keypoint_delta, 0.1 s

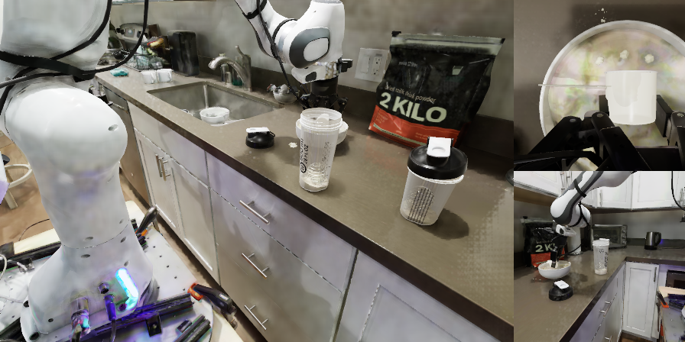R 208 314 830, 13 96 24, 90 -2 -43, 45. Camera 387, 0 51 86, 100 1 0

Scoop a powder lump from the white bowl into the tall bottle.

R501504502538497486464499520
